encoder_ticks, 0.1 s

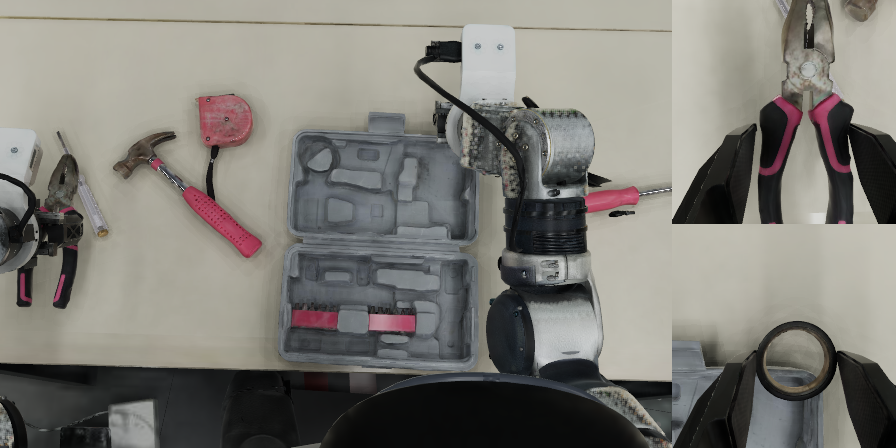R joints -59 4 -12 25 21 81 -31, 386 -64 59, 50 1 -87, 3 -100 1, 42. L joints -18 59 9 2 -34 86 -24, 244 335 63, 33 3 -94, 2 -100 -2, 50. Camera 76 46 728, 27 2 -96, 7 -100 0
1372,2089,1911,2335,2287,2971,1690,42,1840,2718,2154,2076,1663,3029,1772,50

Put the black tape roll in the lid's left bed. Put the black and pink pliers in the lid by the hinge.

1390,2048,2045,2294,2320,2998,1801,0,1838,2757,2071,2018,1649,2970,1711,8
